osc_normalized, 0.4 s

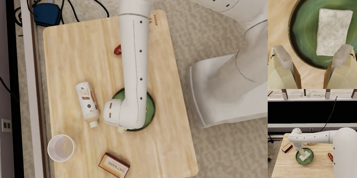R 505 113 90, 0 0 -100, -72 -70 0, 104. Camera 503 197 1048, -4 -21 -98, -98 18 0

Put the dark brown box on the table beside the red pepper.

[0.134, 0.259, 0.005, 0.001, -0.004, 0.048, -0.42]
